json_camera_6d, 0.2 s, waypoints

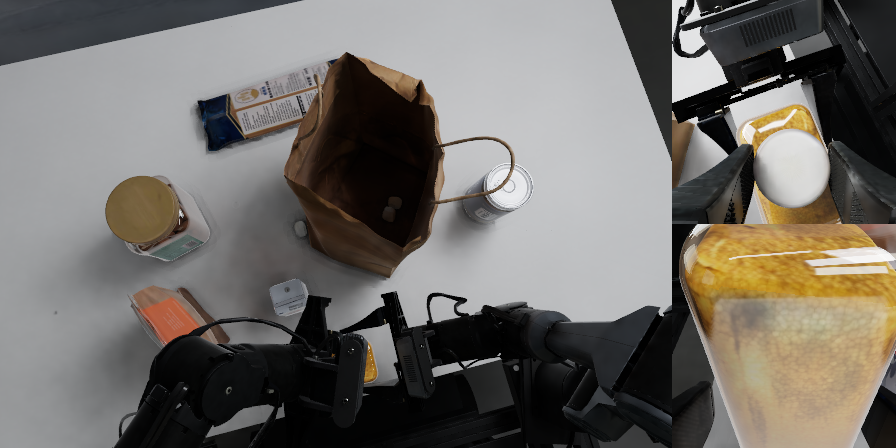R 29 195 684, -90 26 34, -22 -96 17, 76. L 10 177 575, 55 22 81, -14 98 -16, 40. Camera 791, 2 -17 -99
{"right": {"position": [0.029, 0.195, 0.684], "rotation": [-0.370, -0.085, -0.925, -0.215, -0.961, 0.174], "gripper": 0.076}, "left": {"position": [0.010, 0.177, 0.575], "rotation": [0.822, 0.023, -0.569, -0.141, 0.976, -0.165], "gripper": 0.040}}

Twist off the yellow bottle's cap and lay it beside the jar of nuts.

{"right": {"position": [0.025, 0.192, 0.679], "rotation": [-0.356, -0.080, -0.931, -0.213, -0.963, 0.165], "gripper": 0.075}, "left": {"position": [0.010, 0.177, 0.575], "rotation": [0.822, 0.023, -0.569, -0.141, 0.976, -0.165], "gripper": 0.028}}
